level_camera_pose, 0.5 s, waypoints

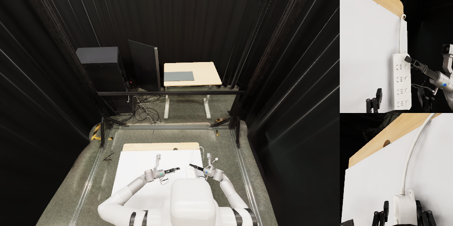R 181 1286 481, -65 56 51, 66 76 2, 50. L 24 1215 420, 77 53 35, 57 -82 2, 69. Camera 1352, -2 75 66, 100 2 0
R545821370435556551566576502050 L506804355577553535557418502069

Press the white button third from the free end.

R550822371430550551559581501070 L505804355576554535557418502070
